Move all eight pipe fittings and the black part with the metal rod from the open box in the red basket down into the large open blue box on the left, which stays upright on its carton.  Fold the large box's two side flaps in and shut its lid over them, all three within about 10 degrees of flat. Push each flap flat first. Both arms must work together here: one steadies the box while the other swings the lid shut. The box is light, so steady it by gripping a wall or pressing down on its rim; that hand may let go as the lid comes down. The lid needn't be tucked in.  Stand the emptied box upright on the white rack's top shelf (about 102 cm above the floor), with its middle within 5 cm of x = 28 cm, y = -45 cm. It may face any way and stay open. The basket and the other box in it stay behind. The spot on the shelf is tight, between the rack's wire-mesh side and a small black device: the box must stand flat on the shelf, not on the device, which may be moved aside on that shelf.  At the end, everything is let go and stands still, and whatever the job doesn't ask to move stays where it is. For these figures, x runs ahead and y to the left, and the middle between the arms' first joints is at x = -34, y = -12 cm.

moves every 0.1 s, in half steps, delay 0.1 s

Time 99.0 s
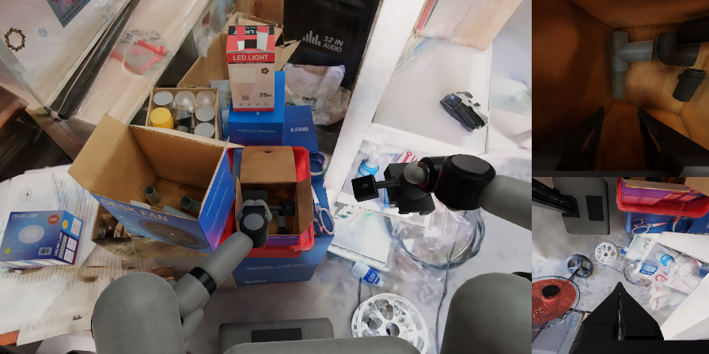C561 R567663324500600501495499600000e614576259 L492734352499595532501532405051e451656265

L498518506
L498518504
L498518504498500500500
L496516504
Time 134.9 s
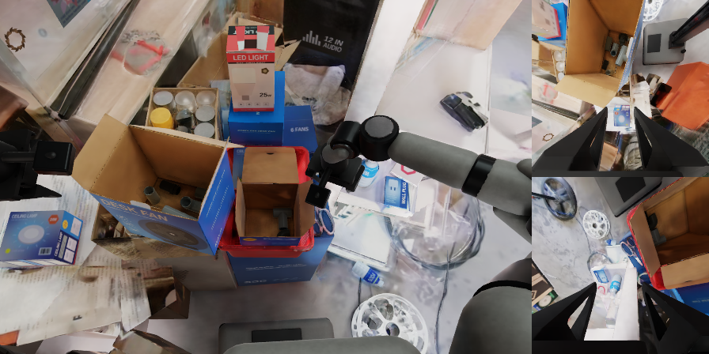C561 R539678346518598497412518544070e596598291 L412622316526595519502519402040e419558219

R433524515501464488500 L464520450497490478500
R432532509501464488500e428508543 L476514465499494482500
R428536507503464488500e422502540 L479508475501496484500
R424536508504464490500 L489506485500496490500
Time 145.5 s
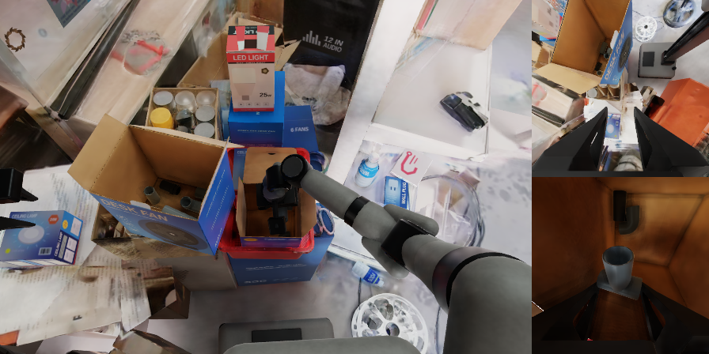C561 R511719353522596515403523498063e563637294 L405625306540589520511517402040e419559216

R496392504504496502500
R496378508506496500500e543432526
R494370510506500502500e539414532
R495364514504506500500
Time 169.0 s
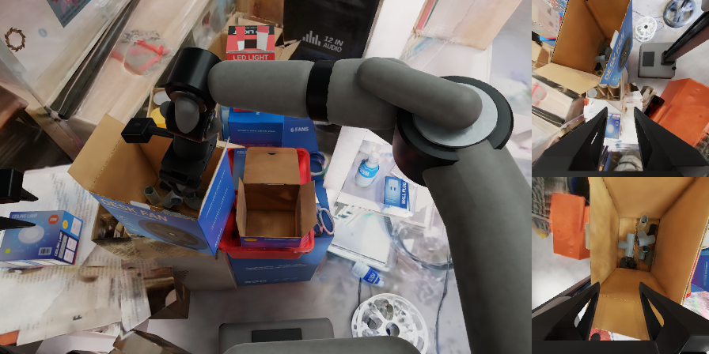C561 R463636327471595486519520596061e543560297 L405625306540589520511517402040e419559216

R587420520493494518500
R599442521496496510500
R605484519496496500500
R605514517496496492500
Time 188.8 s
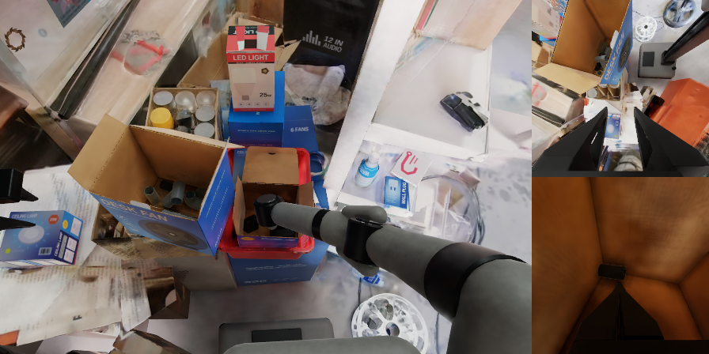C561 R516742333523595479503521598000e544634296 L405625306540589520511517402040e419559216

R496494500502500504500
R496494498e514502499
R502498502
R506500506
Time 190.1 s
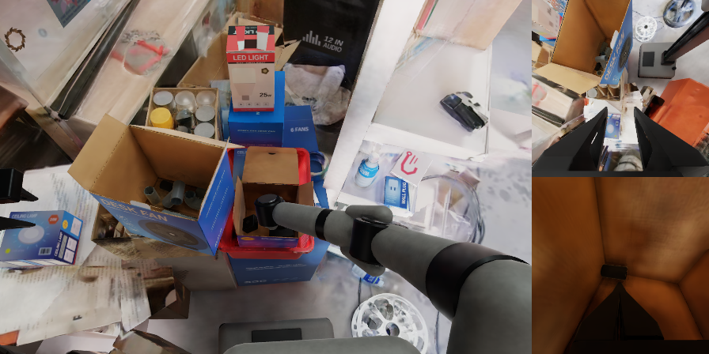C561 R515741332521595479503520598000e546634296 L405625306540589520511517402040e419559216

hold
R498504498498500500540
R494508496498502500540
R494512494498502498540
R484514493498502500527
R482518493498502500514
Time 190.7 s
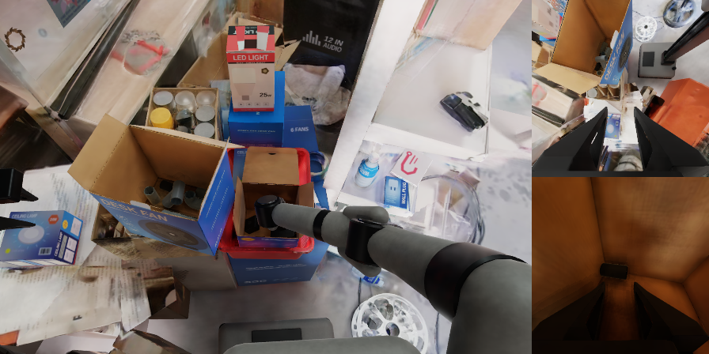C561 R517742332524595479505521598048e544634296 L405625306540589520511517402040e419559216

R486520493498502500505
R486520491498502500500
R488518493498502500500
R490514496498502500500
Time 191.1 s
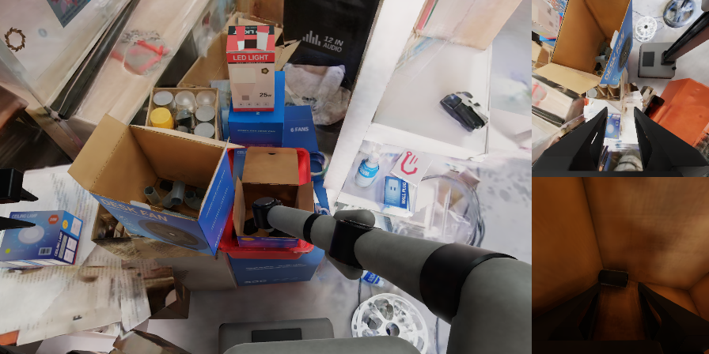C561 R516746332525594477508521597057e537635295 L405625306540589520511517402040e419559216

R492512496
R494508504502500500500
R498504508
R496504510504498500500
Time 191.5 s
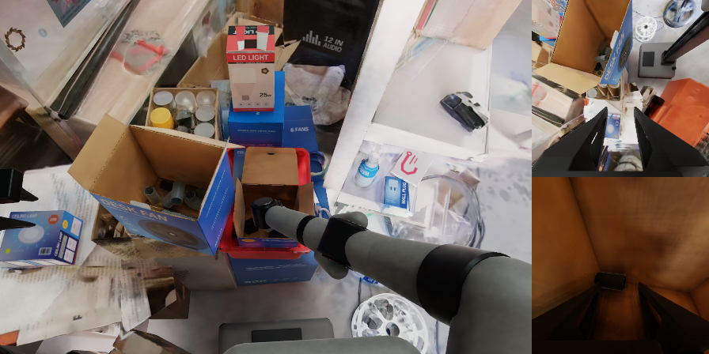C561 R517747333526594478509520597058e533635295 L405625306540589520511517402040e419559216

R496504508
R496504508504498500500
R496504508
R496504510504498502500
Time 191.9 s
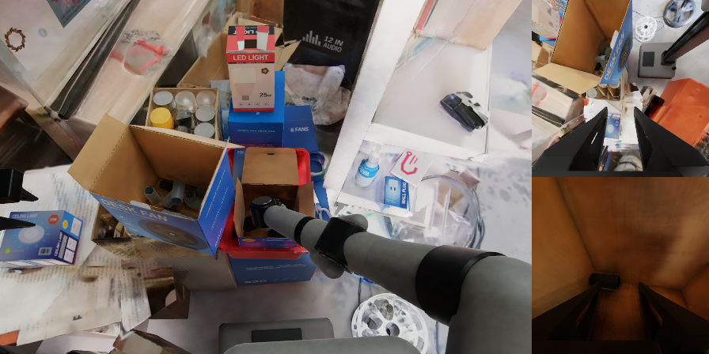C561 R516747335526595481509518598058e533635295 L405625306540589520511517402040e419559216

R498504510504498502500
R501502516506498500500
R503500518506496498500
R503502512
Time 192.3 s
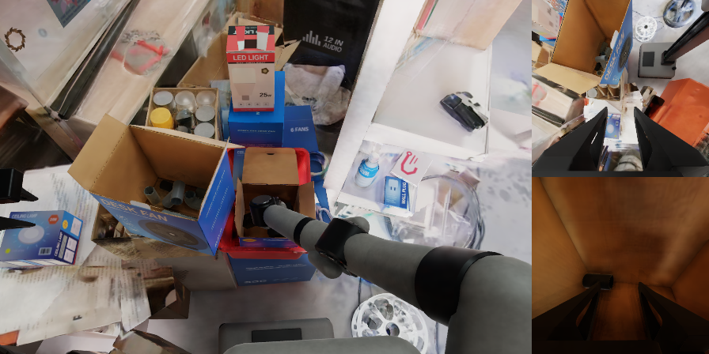C561 R516747339526595485508514599058e533636294 L405625306540589520511517402040e419559216

R502496506502498500500
R502490502
R504490500
R506490502
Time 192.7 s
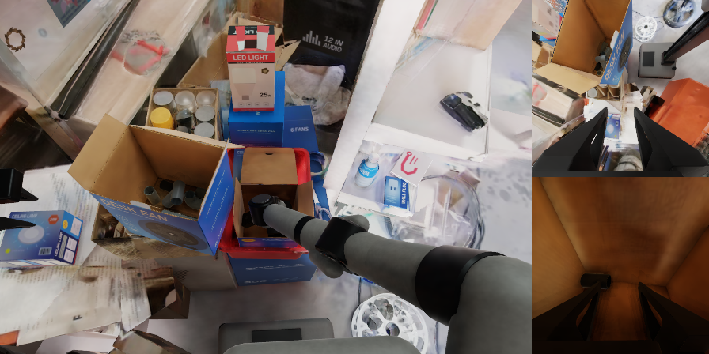C561 R515746340526596487506512599058e533636295 L405625306540589520511517402040e419559216

R504498490
R504500490498502500500
R504500496
R504498502
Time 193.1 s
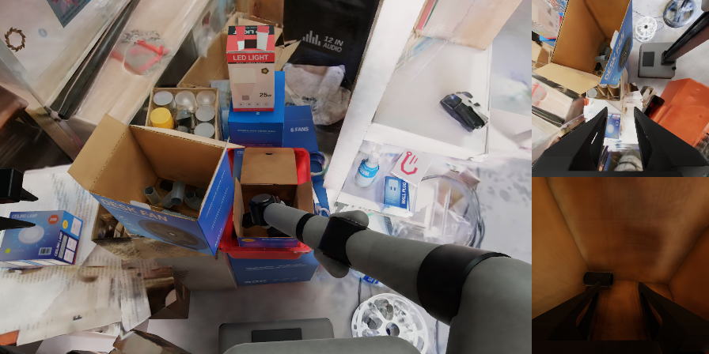C561 R515745339526596486506513599058e534634295 L405625306540589520511517402040e419559216

Re508506498
hold
R502502494
R504502492
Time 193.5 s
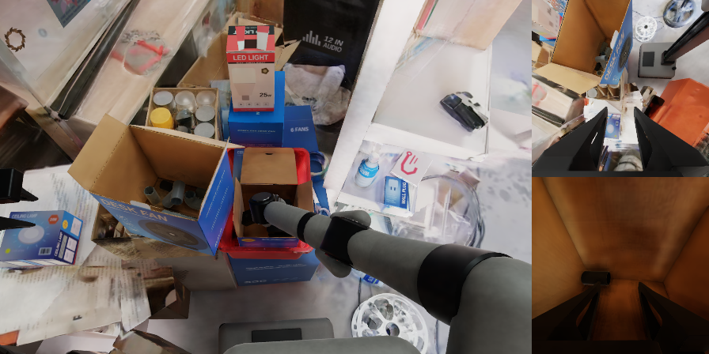C561 R515744340525596487506512599058e535634295 L405625306540589520511517402040e419559216

R502502494
hold
hold
hold
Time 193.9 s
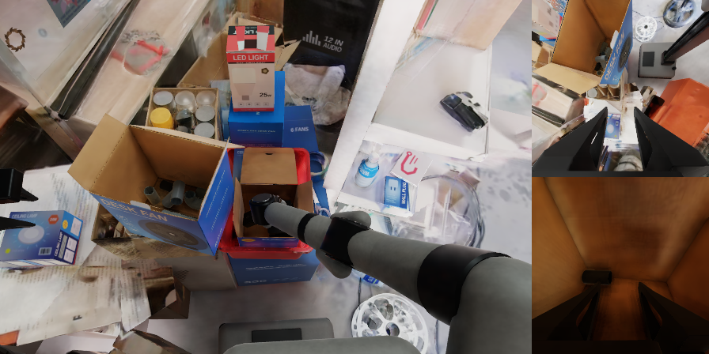C561 R516745339526595486507512599058e535635295 L405625306540589520511517402040e419559216

hold
hold
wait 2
R500500500500500500495
R500500500500500500495
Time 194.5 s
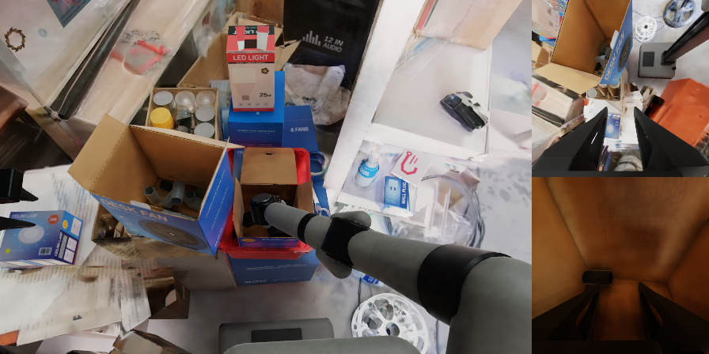C561 R516745339526596486507513599057e535635295 L405625306540589520511517402040e419559216

R500500500500500500492
R500500500500500500492
R500500500500500500492
R500500500500500500492
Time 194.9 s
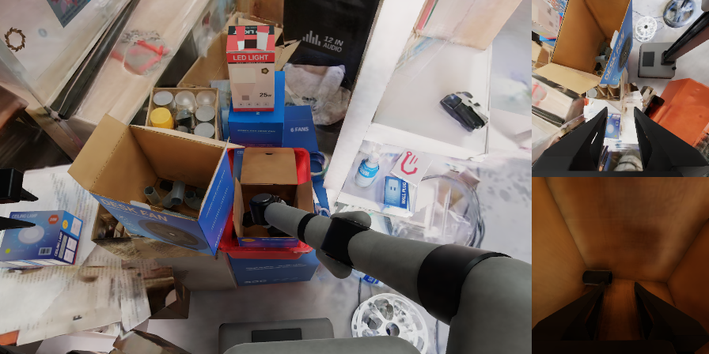C561 R516745339526596486507513599045e535635295 L405625306540589520511517402040e419559216

R500500500500500500492
R500500500500500500492
R500500500500500500492
R500500500500500500492
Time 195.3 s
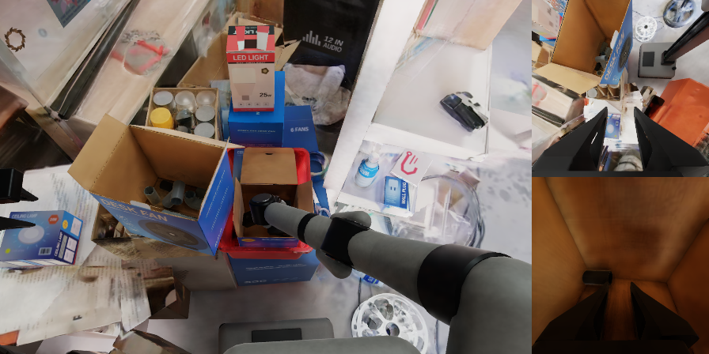C561 R516745339526596486507513599032e535635295 L405625306540589520511517402040e419559216

R500500500500500500492
R500500500500500500492
R500500500500500500492
R500500500500500500492
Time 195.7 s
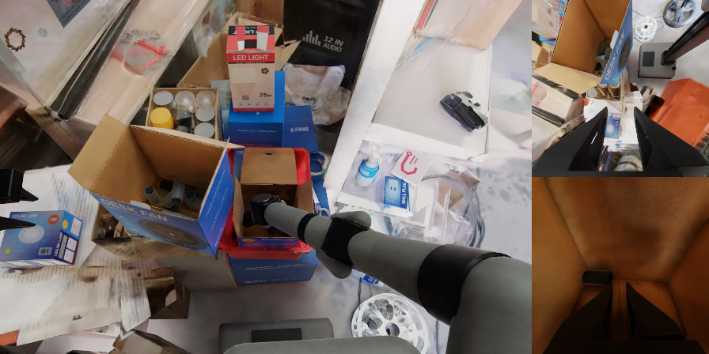C561 R516745339526596486507513599018e535635295 L405625306540589520511517402040e419559216

R500500500500500500493
R500500500500500500495
R500500500500500500495
R500500500500500500495
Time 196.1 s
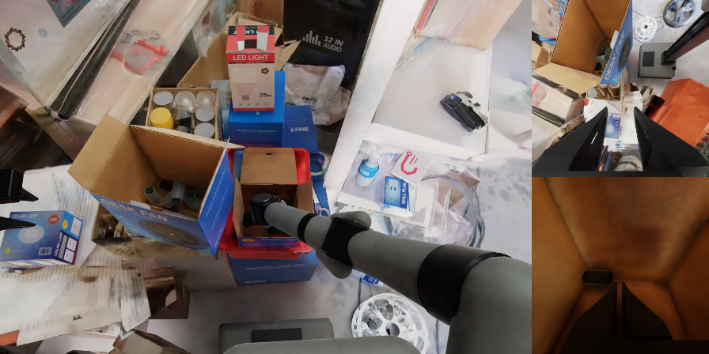C561 R516745339526596486507513599004e535635295 L405625306540589520511517402040e419559216

hold
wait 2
R500500500500500500506
R497510486488502501500
R493518476478502503500
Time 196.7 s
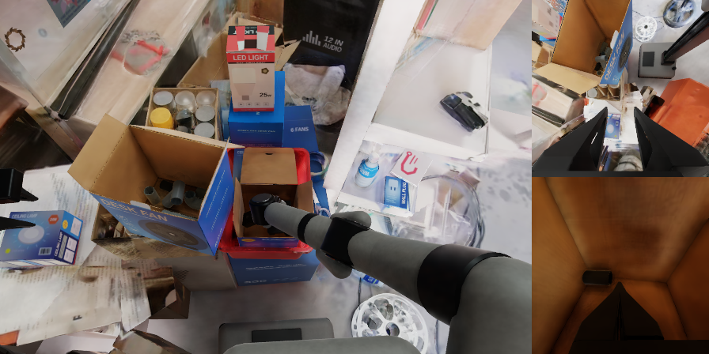C561 R516745339526595485507513599000e535635295 L405625306540589520511517402040e419559216

R484520467478500505500
R481516473484496505500
R492510490488494501500
R498500502494496500500
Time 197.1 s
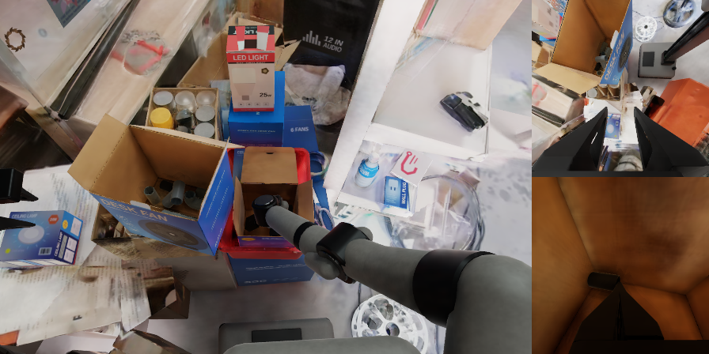C561 R518748335527593473508526596000e534640293 L405625306540589520511517402040e419559216

R494494504498496500500
R492494500
R496494498
R494498496
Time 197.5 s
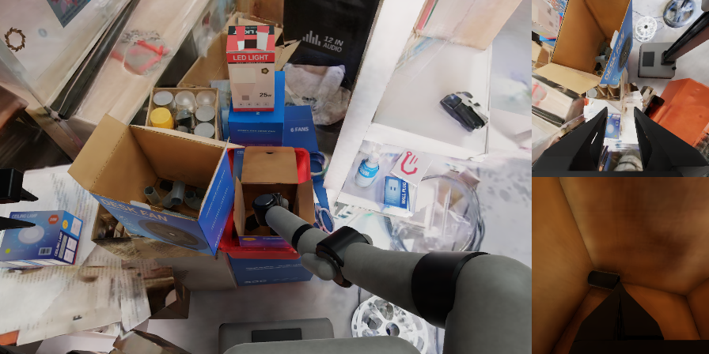C561 R517748335528592472506528596000e533641292 L405625306540589520511517402040e419559216

R502500498
R502504494
R500504492
R500504494
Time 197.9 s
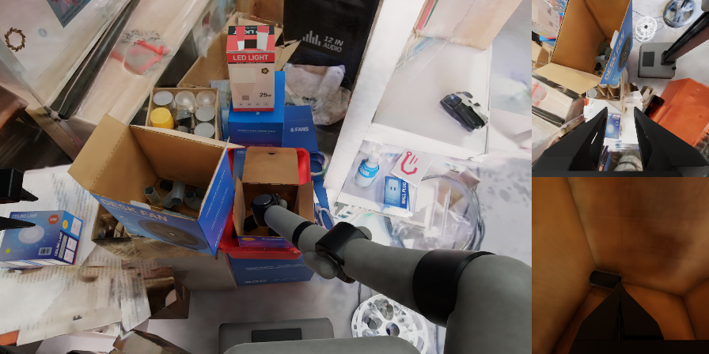C561 R516747334528592472505527596000e533639293 L405625306540589520511517402040e419559216

R500502496
R500502496
R500504496
R500504496
R498502496
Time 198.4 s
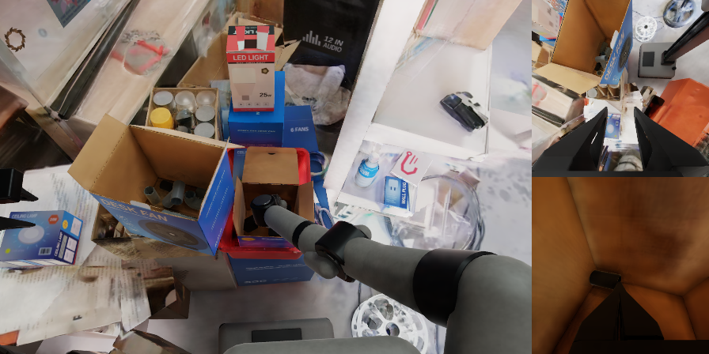C561 R517747334528592473505527596000e533639293 L405625306540589520511517402040e419559216

hold
R500502496
hold
hold
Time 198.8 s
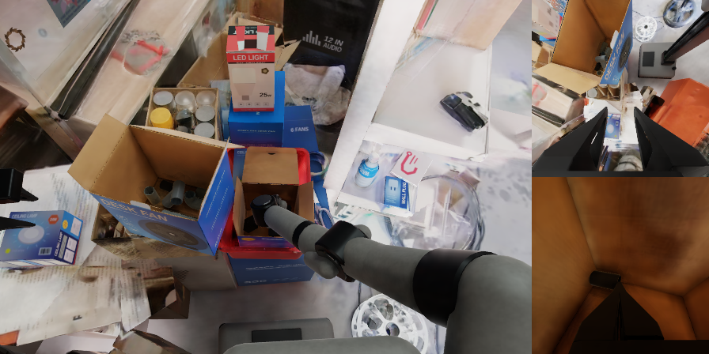C561 R517747334528592473505527596000e533638293 L405625306540589520511517402040e419559216

hold
R500492504500502502500
R500482510
R500478510500504500500
R496480510500502502500
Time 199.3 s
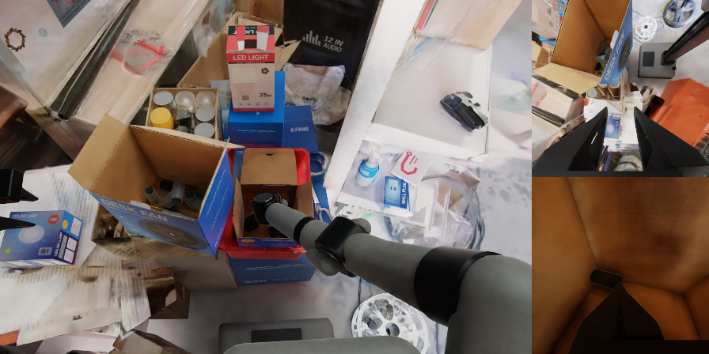C561 R517746334526592472506528596000e533636295 L405625306540589520511517402040e419559216

R492486504
R494490500500500502500
R492494496498500504500
R492496494
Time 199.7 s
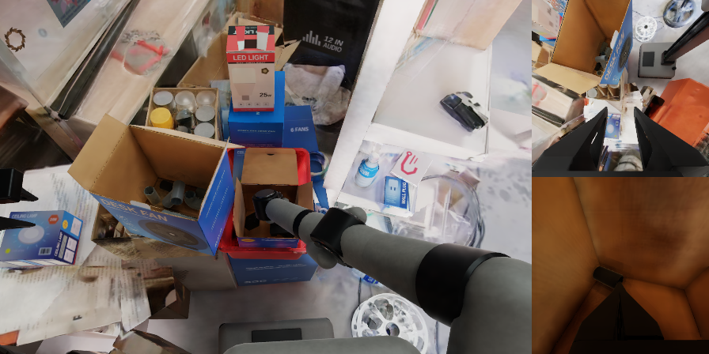C561 R517744334525592471508528596000e530631297 L405625306540589520511517402040e419559216

R494498496
R494500496
R494500496
R494500496
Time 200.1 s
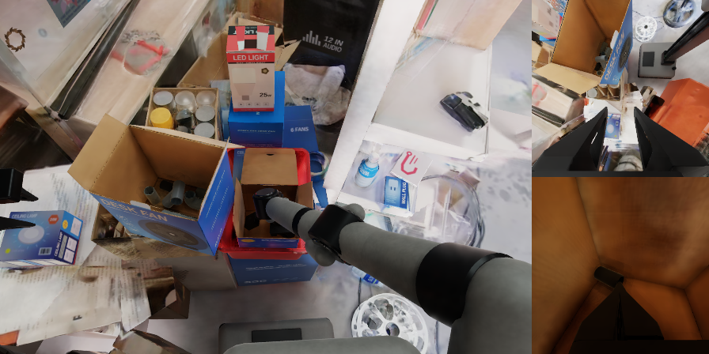C561 R517744334525592471508528596000e530630298 L405625306540589520511517402040e419559216

R494500496
R494500496
R494500496
R496500496
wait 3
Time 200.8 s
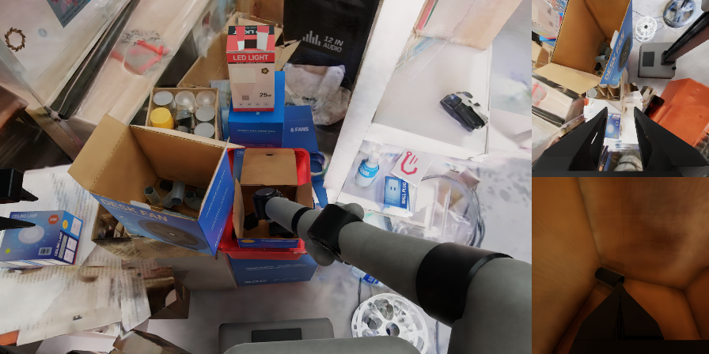C561 R516744333524592470507529595000e529629298 L405625306540589520511517402040e419559216

hold
R498492498496500500500
R498484496492500498500
R498482490488502497500
R501484486488504497500
R502492490492502498500
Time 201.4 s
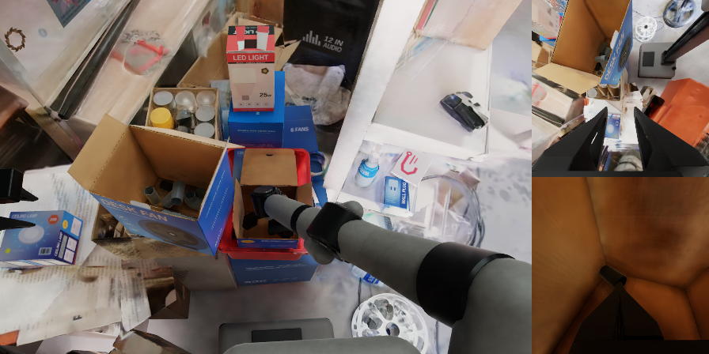C561 R516741332524591466508533594000e529628298 L405625306540589520511517402040e419559216

R502498492
R502500496
R504502496
R506502496
